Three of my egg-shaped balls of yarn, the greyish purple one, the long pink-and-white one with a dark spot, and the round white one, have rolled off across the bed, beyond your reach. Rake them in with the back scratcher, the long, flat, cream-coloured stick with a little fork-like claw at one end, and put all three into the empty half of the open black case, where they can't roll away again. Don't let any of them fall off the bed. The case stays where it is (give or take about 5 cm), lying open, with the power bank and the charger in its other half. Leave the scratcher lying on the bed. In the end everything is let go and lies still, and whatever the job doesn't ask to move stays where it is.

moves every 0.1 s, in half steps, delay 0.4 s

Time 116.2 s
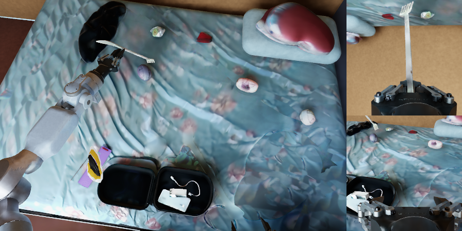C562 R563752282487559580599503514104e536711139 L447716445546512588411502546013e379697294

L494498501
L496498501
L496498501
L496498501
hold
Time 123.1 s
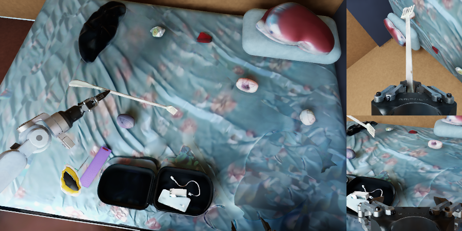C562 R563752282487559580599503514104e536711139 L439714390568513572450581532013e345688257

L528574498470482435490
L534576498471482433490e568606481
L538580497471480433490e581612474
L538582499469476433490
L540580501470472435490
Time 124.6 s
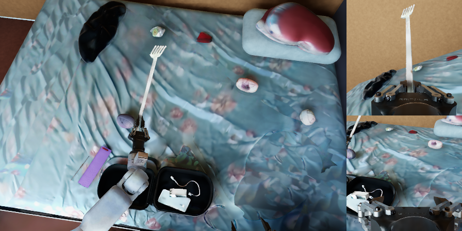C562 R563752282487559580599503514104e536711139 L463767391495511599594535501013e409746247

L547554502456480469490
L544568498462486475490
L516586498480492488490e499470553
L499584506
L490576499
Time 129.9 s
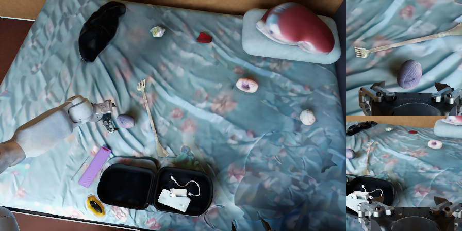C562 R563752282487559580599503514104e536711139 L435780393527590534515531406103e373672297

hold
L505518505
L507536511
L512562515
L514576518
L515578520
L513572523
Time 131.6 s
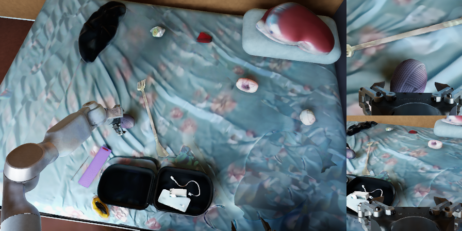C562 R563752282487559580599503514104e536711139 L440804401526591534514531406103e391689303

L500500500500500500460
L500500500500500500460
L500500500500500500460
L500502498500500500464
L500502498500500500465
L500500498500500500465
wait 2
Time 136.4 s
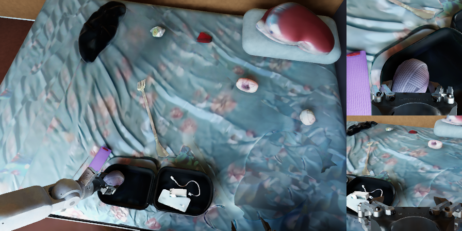C562 R563752282487559580599503514104e536711139 L433801326533587537575500434076e345683260

hold
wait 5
R488506516500500500460 L498480498
R474512530500498500460 L498460498
R449518555502496500460e549518522 L494426497
R435524573502496500468e563528534 L494404497
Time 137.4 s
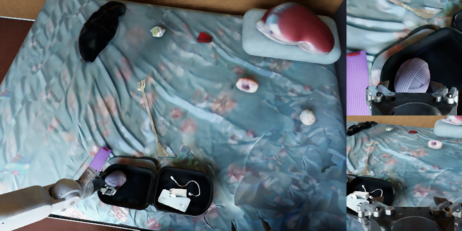C562 R563752282487559580599503514104e537711139 L433801327533587537575500434087e345683260

R413534590502494502480 L478386503505496495500
R408538602502494502490 L465380507509494493500
R403540607502492502500e535582598 L429392515515490492500
R405538607502492500500e548568605 L412402521519486488500
R404544603500494500500 L406424522517486488500
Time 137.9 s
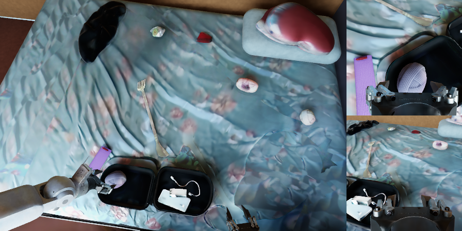C562 R553757294487558580599502515051e545717146 L431787325533587537575500434087e341675253

R402544605500494500500 L416438521515488490500
R406546603500492498500 L438458518511490495500
R406546605502492500500 L453472512508492497500e503466473
R408546604502494500500 L480488505e503478492
R408546604500496500500 L488500500
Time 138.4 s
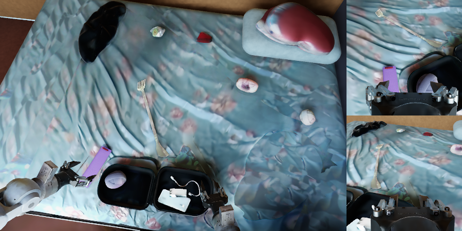C562 R530767321484557580598502518045e554734170 L413763329537578551581500441087e336658232

R409546606500496500500
R409546606500494498500e471516625
R412548604500494498500e480506626
R415546606
R416554599500496498500
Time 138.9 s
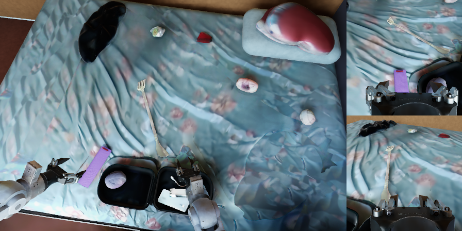C562 R507777347480556580597502523045e552745201 L406758331537574556583501445087e336652226

R421560595500496498500e462484614
R445574577e480478599
R464578565499498496500
R483570540
R493554521
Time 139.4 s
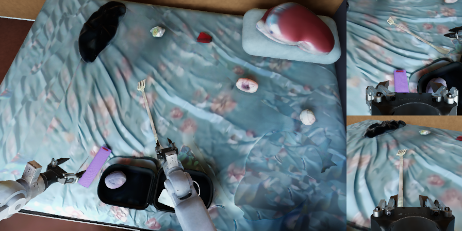C562 R484788373476555580596501527045e541747229 L406758331537574556583501445087e336652226

R499528508e507490523
R498510502e514492516
R502500504
hold
hold
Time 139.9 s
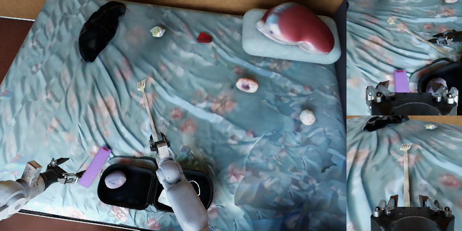C562 R477802385476555580596501528045e535743245 L406758331537574556584501445087e336652226

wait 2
R498516512
R491534525
R487544528
R489546524e483478544
R496540513e496482535
R501532504
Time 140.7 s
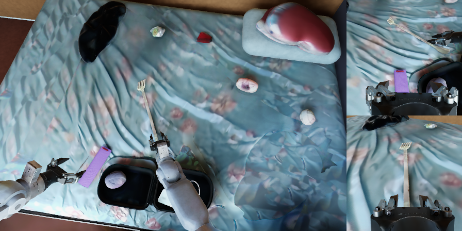C562 R477804387476555580596500528045e536741248 L406758331537574556584501445087e336652226

R500518498
R499514494
R499512492
R499512492
R499512492
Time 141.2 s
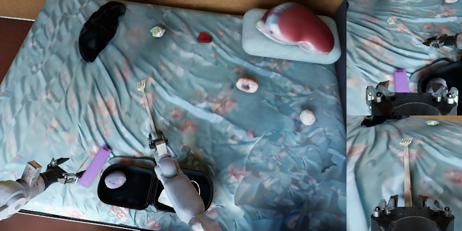C562 R475811392476554581596500528045e532738256 L406758331537574556584501445087e336652226

R499512492
R501512492
R501512492
R499512492
R499510492
R501510492
R501512492
R499512492
R499510492
R501510492
R501512492
R499508492498500500460
R499506494498500500460
R503506494498500500466
R505506495498500500485e510498503
R506506497498500500488
R506504497500500498488
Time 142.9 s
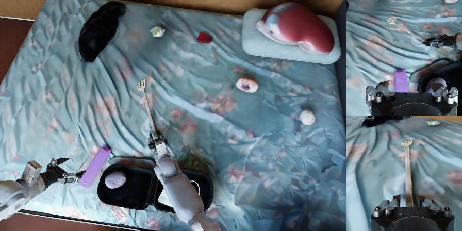C562 R474811392476554581596500529025e532738256 L406758331537574556584501445087e336652226

R506506497500500498488
R506506497
R506506497
R506504497
R506504497
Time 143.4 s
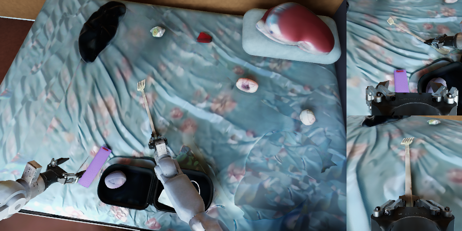C562 R474811391475554580596501529013e534737256 L406758331537574556584501445087e336652226

R504504498
R504506498
R504504498
R504504498
R504484498
R506464499
R518428514505498493490
R528394533515494488490
R558380559523486477490e576464531
R580388573528480466490e584450544
R598394574529478456490
R595396567526476454490
R594396559522474453490
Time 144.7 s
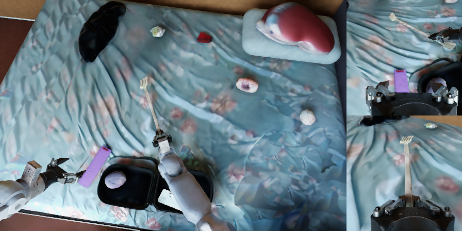C562 R482802392478555580594491532013e542736256 L406758331537574556584501445087e336652226

R600396556522476449490
R599396548519476443490
R596400540515476440490
R601398536512478436490
R603400531510480432490
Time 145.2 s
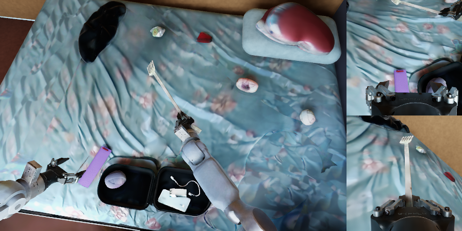C562 R510781407483548586574448543013e563721264 L406758331537574556584501445087e336652226

R600400528507484431490e544422515
R598398526505486429490e536424514
R590396525503488429490
R590392527503488427490
R576394527501486425490
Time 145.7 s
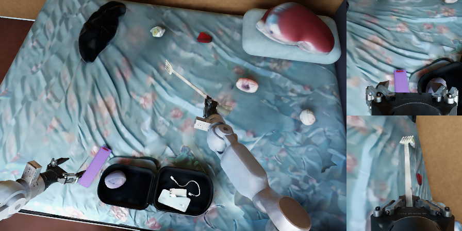C562 R540762415496547588523415547013e580701269 L406758331537574556584501445087e336652226

R570398525499486426490
R556410525493484426490e498434518
R549422524489484427490e494442517
R541440519483482430490
R536450516477482430490
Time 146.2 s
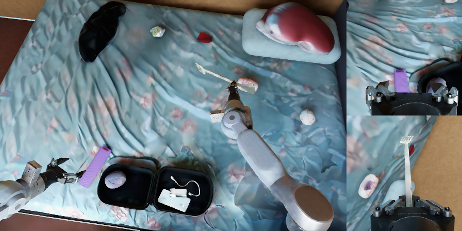C562 R567739420519542589460421546013e586681273 L406758331537574556584501445087e336652226

R538460511476486441490
R531466508477488448490
R523478505483492464490
R511482505489496477490
R499488504495496489490
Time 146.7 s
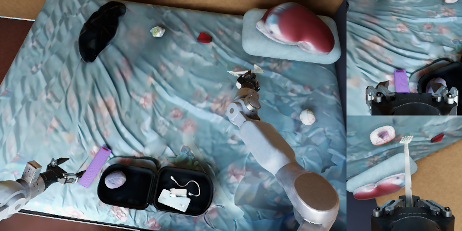C562 R582725423533539586417469546013e584666277 L406758331537574556584501445087e336652226

R489490505
R486492504
R488494503
R486494504
R486494504
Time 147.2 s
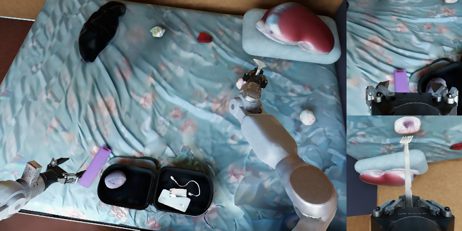C562 R588722424539540583411495544013e581660279 L406758331537574556584501445087e336652226

R488494502
R490496501
R494498501
hold
hold
hold
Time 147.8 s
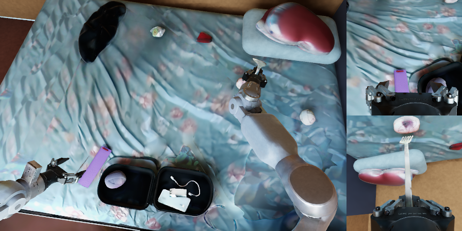C562 R587722424538540583410495543013e581660280 L406758331537574556584501445087e336652226

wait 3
R502510516
R504518530502502500490
R511544543
R523564552504504499490
R532576544
R537576534498506500490
R526538499496506501490
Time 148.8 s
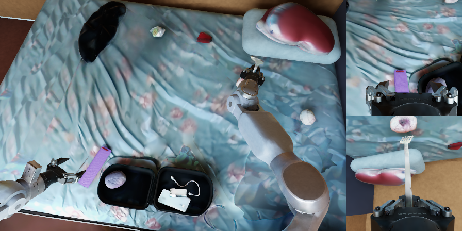C562 R586724429538539584410495543013e577663282 L406758331537574556584501445087e336652226

R511502472496504501490
R489488445
R465494428
R448506410
R445508402e574484444
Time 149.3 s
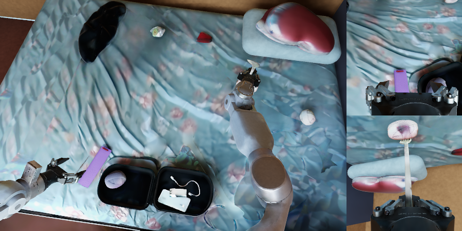C562 R589738435539540583411495545013e566674288 L406758331537574556584501445087e336652226

R447504404e566492447
R450506408
R457506431
R472502451
R489502475
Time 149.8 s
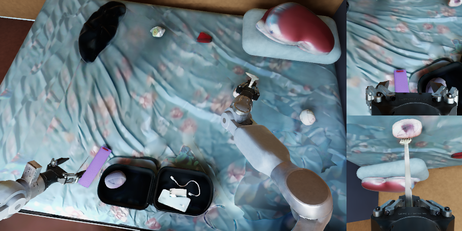C562 R583735415541540582411496546013e583666278 L406758331537574556584501445087e336652226

R499504490
R504502498
R506502497
R506502497
R506502497
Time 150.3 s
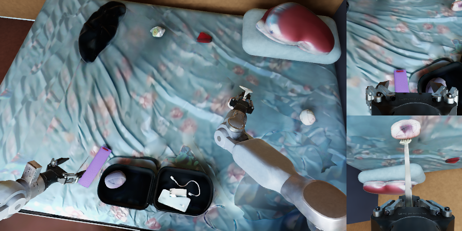C562 R576735403539541583410495544013e590664271 L406758331537574556584501445087e336652226

R504502498
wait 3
R490504487498500502490
R481506476
R467504444
R459500416
R451502399
